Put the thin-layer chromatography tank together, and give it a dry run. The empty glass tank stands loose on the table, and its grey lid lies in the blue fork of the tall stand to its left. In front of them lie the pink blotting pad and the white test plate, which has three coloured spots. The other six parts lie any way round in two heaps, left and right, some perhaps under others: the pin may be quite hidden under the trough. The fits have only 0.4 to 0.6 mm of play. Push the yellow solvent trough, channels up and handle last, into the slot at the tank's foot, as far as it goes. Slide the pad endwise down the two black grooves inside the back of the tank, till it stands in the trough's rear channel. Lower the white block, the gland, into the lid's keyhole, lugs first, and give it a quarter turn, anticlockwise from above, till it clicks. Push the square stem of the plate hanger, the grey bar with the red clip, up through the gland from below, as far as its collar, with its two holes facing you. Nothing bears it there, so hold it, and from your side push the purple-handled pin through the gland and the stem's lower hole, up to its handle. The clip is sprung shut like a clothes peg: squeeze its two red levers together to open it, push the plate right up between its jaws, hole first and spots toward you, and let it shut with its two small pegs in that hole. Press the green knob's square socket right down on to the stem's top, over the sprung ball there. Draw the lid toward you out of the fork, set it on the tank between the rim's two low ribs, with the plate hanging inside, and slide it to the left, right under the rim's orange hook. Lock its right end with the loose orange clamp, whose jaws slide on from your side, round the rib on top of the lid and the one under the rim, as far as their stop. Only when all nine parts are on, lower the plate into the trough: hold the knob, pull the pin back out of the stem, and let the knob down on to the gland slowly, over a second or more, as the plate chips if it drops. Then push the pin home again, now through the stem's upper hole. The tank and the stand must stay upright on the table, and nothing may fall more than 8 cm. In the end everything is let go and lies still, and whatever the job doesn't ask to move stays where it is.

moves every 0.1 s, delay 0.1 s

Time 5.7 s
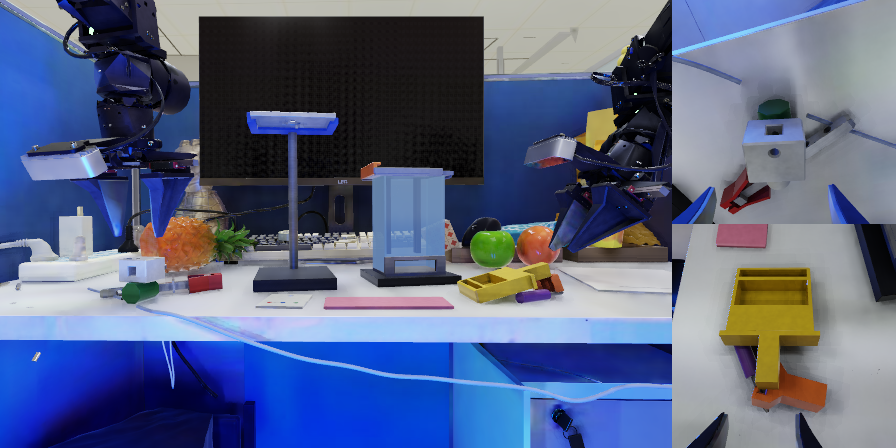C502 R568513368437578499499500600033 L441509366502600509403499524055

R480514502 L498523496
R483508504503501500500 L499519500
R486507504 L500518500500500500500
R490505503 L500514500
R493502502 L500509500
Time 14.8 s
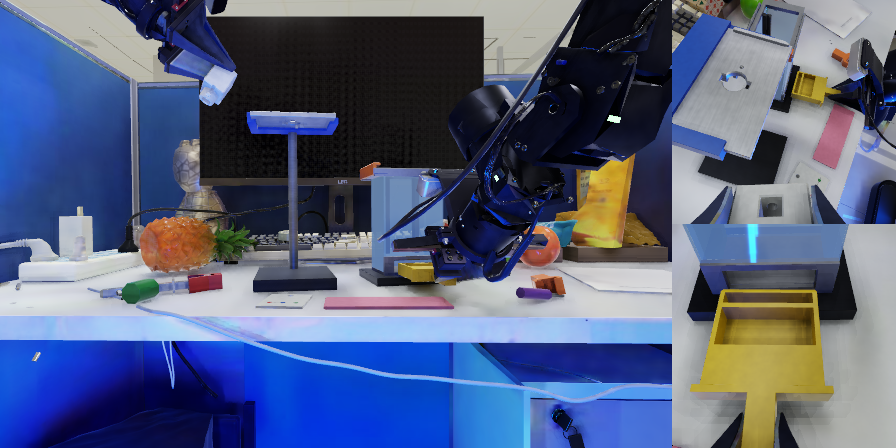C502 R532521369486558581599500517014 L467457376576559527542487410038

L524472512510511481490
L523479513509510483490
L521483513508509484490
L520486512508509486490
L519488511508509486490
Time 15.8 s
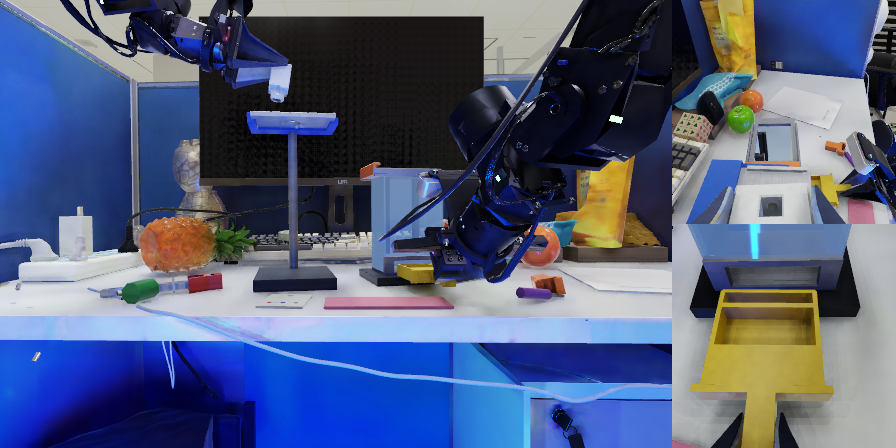C502 R532522369485558580598501517014 L483450392596519518519498402038

L508497502503505494490
L507498501503504495490
L506500500502504496490
L504498499502503497490
L502499497501503498490
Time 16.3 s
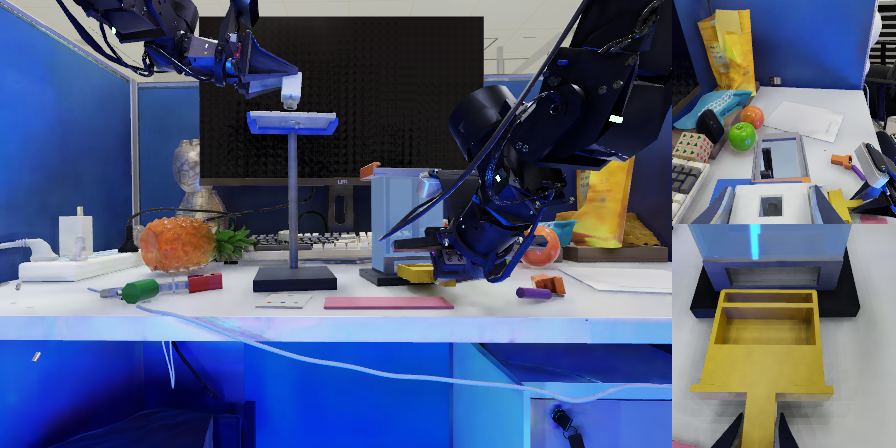C502 R532522369485558580598501517014 L486452394598514516516500401038

L501501496501503498490
L501503496501503498490
L501499496
L501492496502502499490
L501491495502502499490
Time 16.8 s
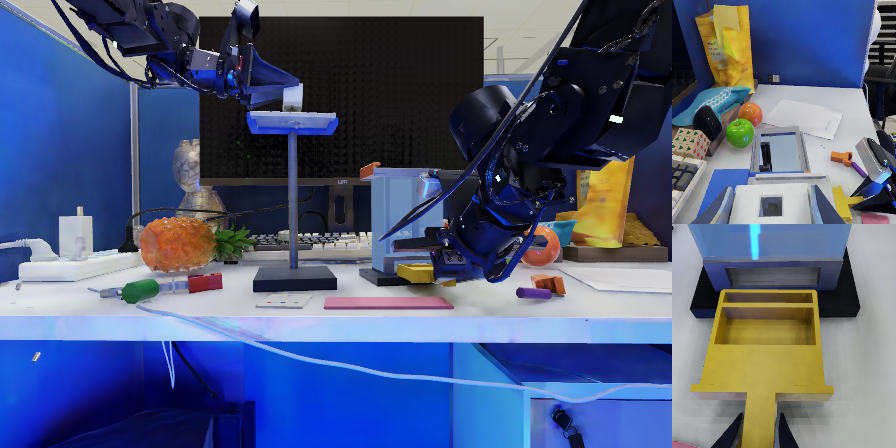C502 R532522369485558580598501517014 L486455395598513515515499401038

L501492495
L501494496
L501493496
L501494496
L500495497
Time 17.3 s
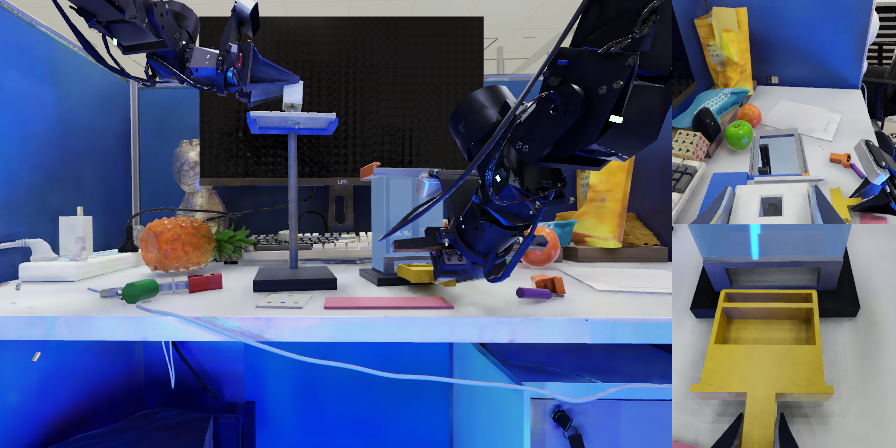C502 R532522369485558580598501517014 L486454394598513514514499401038

L500496498
L500497499
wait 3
R500500503
R500499506500499499490
R500498507
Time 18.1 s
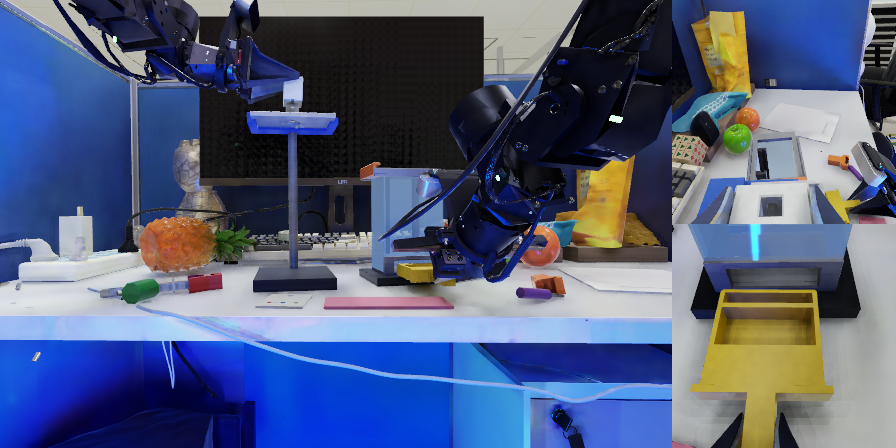C502 R532521370485557581598501518014 L486453394598512514514500401038

R502501506
R502504503
R501504501
R500504500
R501504500
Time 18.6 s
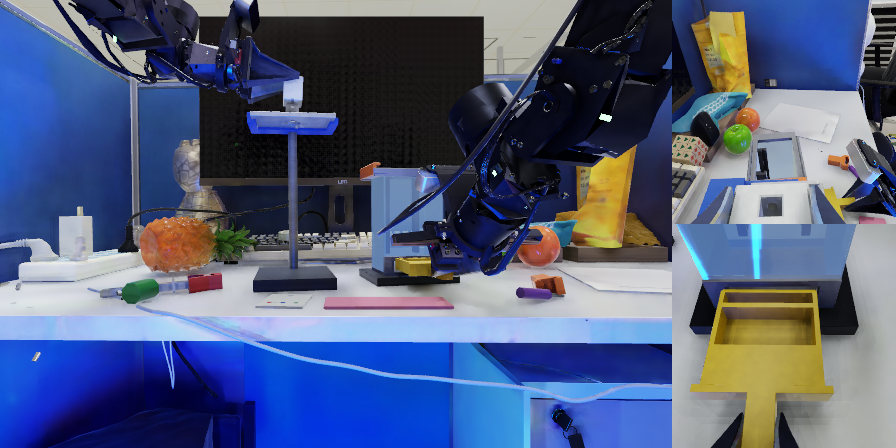C502 R532520372485557581598501518014 L486453394598512514514500401038

R500504502499500498490
R500503505
R500502506
R500502506
R500501507
R500500508
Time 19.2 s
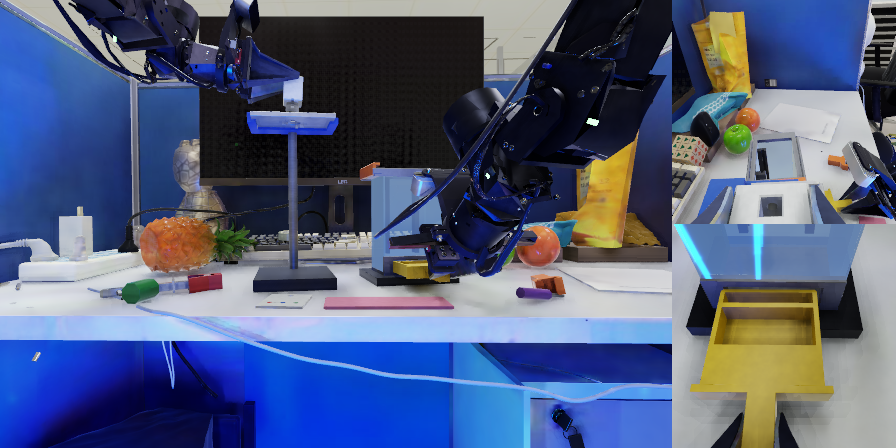C502 R531521373485558580598499519014 L486453394598512514514500401038

R501499507
R501499505
R502500503
R502499503
R502499503
R502500503
R502500503
R502499502
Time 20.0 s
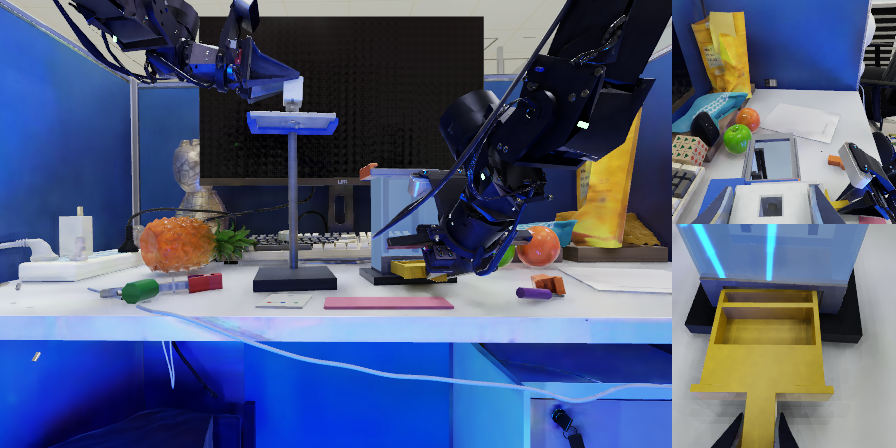C502 R531521375485558580598499519014 L486453394598512514514500401038

R502499501
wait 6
R502500496
R503500491
R502500487
R500501485
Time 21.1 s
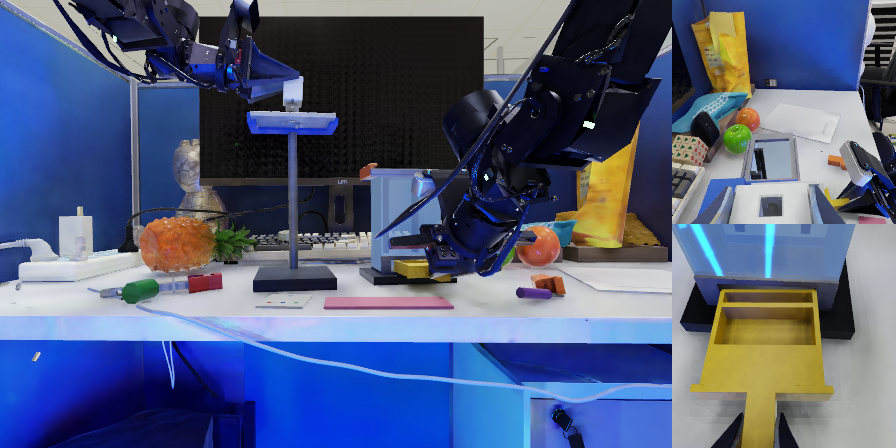C502 R533521373488558581599498516014 L486453394598512514514500401038

R495501488
R494501489500497501490
R493501488500496501490
R493501487499496501490
R492501490499496500490
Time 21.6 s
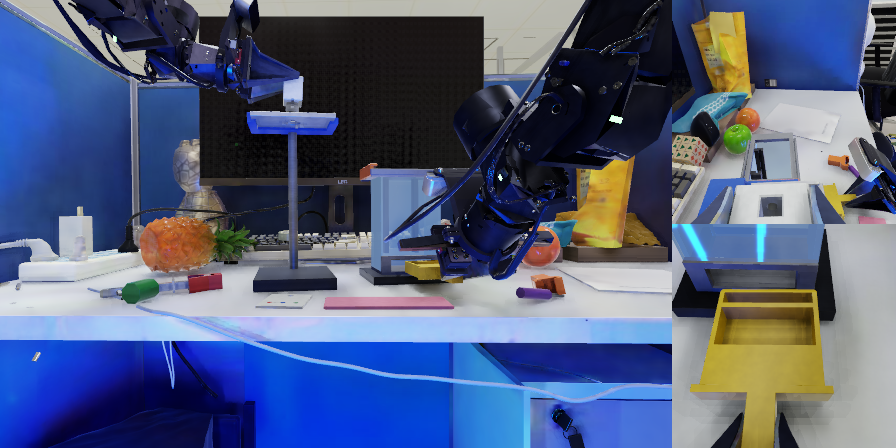C502 R535521370489557581599498515014 L486453394598512514514500401038

R491501496499496500490
R491502500499496500490
R492502502499496500490
R492505498498496500490
R492505495498496500490
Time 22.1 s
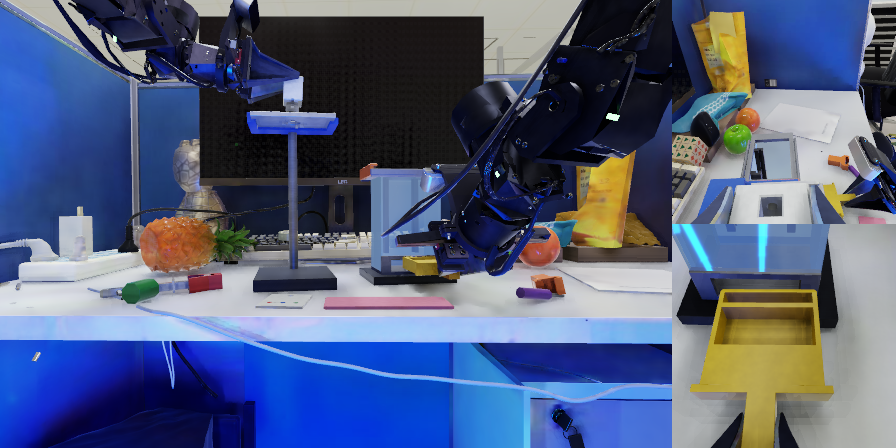C502 R534520372488556582599499515014 L486453394598512514514500401038

R492505494498496500490
R492505494498496500490
R492505494498496500490
R492505494498496500490
R494504495498496500490
R496503496498497500490
R498502498
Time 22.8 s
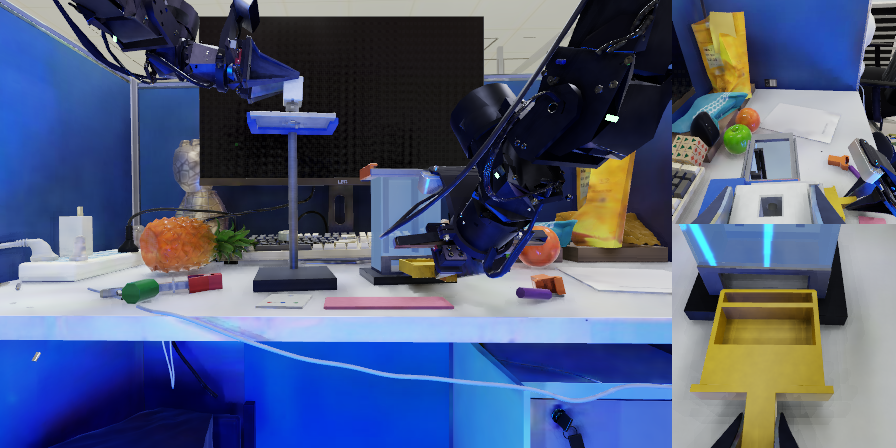C502 R533521371486557581598500518014 L486453394598512514514500401038

hold
hold
hold
R498499502500502500490
R496499505500503500490
R496499507500505500490
